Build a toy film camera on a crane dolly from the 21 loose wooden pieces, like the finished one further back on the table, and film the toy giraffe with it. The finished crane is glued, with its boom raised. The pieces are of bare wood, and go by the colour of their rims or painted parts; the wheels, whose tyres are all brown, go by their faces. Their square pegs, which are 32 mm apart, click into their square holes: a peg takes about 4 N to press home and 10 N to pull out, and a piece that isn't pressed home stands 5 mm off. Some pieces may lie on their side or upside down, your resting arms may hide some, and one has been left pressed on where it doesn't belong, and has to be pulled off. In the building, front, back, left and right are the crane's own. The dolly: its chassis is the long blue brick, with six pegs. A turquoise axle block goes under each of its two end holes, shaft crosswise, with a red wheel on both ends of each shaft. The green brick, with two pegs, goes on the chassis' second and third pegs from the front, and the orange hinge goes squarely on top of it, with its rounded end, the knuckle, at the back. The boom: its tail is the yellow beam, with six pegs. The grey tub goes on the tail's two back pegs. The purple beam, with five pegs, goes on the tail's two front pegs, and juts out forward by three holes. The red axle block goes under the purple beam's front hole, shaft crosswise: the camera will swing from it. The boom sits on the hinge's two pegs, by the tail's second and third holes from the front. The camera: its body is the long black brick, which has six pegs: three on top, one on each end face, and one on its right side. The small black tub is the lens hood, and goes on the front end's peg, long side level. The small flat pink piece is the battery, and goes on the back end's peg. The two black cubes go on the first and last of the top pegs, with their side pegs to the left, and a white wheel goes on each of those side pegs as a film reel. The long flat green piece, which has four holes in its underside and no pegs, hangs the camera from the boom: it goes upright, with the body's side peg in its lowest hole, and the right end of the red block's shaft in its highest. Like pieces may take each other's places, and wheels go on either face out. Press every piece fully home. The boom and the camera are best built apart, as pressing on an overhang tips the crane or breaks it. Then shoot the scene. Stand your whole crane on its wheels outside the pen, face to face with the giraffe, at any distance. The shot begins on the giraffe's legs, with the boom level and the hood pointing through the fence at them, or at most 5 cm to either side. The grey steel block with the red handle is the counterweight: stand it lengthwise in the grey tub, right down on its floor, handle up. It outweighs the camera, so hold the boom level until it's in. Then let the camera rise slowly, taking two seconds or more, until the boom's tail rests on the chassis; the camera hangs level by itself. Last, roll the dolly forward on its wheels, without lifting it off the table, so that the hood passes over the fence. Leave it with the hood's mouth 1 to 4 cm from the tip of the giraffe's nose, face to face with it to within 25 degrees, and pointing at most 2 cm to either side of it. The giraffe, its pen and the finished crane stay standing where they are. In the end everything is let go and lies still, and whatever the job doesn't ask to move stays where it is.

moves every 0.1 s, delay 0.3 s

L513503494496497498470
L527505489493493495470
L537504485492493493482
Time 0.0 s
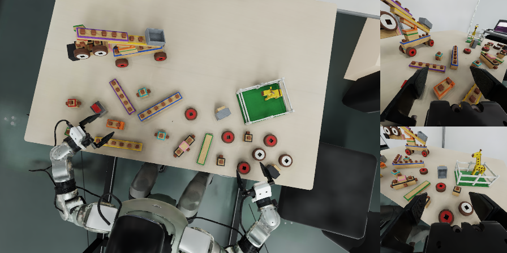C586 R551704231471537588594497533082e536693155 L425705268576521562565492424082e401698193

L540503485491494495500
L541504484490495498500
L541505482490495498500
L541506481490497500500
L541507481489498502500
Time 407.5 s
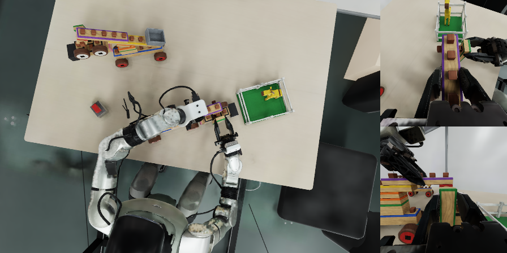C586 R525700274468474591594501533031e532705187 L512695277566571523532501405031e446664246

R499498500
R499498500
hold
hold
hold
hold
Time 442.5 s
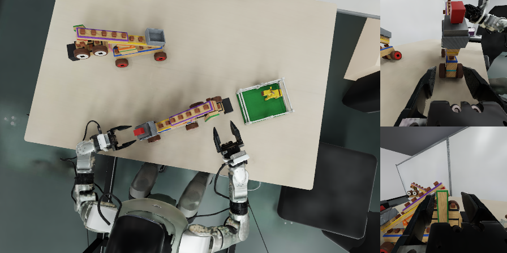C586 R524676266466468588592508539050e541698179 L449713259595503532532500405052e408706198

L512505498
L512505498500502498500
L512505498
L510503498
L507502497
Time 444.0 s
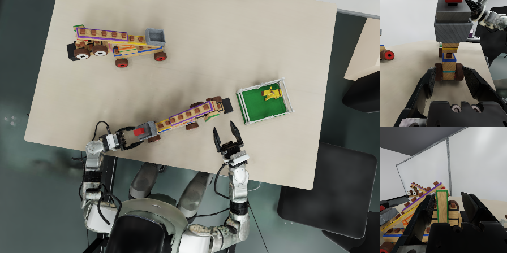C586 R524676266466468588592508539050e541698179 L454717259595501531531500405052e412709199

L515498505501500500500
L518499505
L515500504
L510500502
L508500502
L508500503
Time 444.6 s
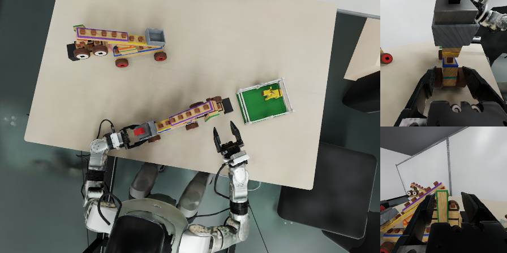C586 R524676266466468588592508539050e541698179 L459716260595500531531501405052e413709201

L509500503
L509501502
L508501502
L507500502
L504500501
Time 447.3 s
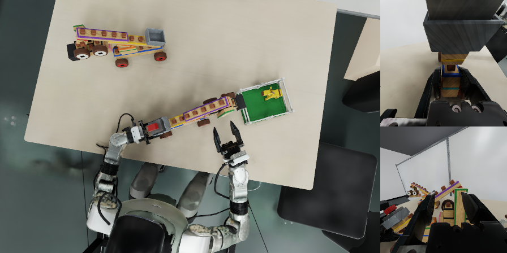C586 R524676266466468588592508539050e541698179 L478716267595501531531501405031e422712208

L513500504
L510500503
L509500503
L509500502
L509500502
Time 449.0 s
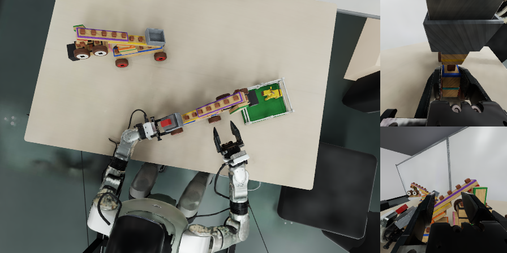C586 R524676266466468588592508539050e541698179 L487716270595500531531500405031e427712212

L499500499500501500521
L498500498500501500521
L498500499500500500518
hold
hold
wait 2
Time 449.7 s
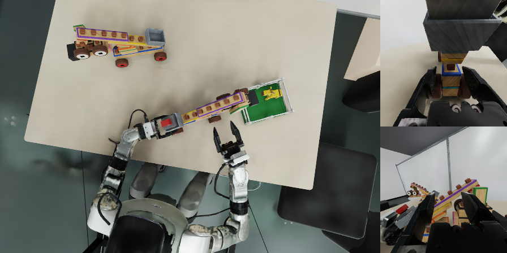C586 R524676266466468588592508539050e541698179 L487716270595501530530501405051e427712212

hold
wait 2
L488501496
L479501493
L476499492
L481495494499498499500
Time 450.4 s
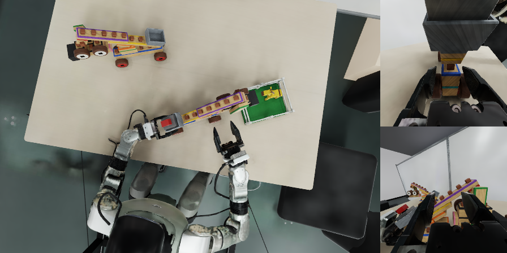C586 R524676266466468588592508539050e541698179 L486717269595501531531501405051e426712211

L484496495497496500500
L487497496496496501500
L489498497497496501500
L491498498497496500500
L492499498497497500500
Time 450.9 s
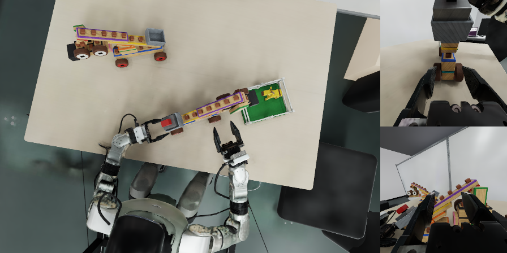C586 R524676266466468588592508539050e541698179 L477717266594504534534499406051e421712206

L492499498498497500500
L491500498498497501500
L493499498498497500500
L495499499
L498499500
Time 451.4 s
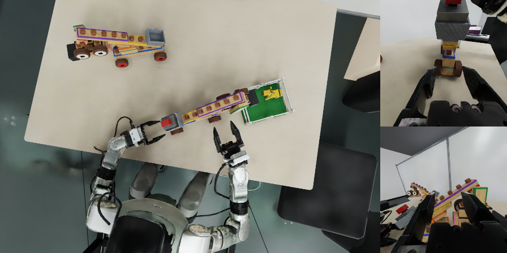C586 R524676266466468588592508539050e541698179 L474717264592507538538497408051e418712203

hold
hold
hold
hold
hold
hold
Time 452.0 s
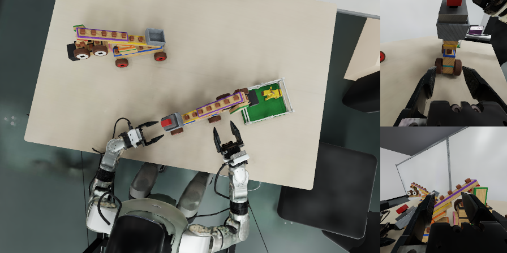C586 R524676266466468588592508539050e541698179 L473717264592507539540496408051e417711202

hold
hold
hold
hold
hold
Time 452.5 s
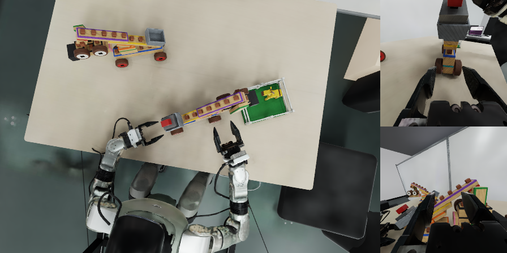C586 R524676266466468588592508539050e541698179 L473717264592507539540496408051e417711202

hold
hold
hold
hold
hold
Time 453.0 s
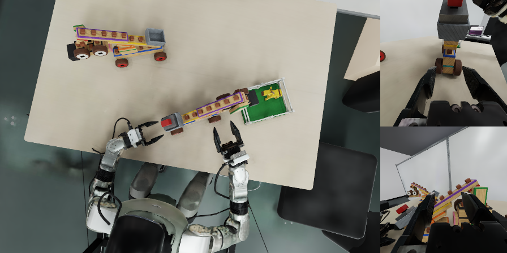C586 R524676266466468588592508539050e541698179 L473717264592507539540496408051e417711202

done
